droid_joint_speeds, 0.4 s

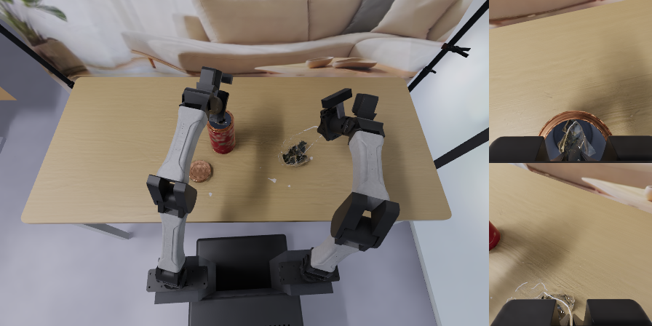R joints -18 103 93 -41 -33 -33, 448 -292 174, 66 36 -66, 46 -89 -2, 3. L joints -17 132 142 -66 0 0, 506 67 182, 55 -17 -82, -29 -96 0, 16. Camera -6 5 905, 42 -3 -91, -5 -100 1

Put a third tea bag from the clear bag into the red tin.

[0.00, 0.00, 0.00, 0.00, 0.00, 0.00, 0.99, 0.00, -0.01, -0.03, 0.01, 0.00, 0.00, 0.84]
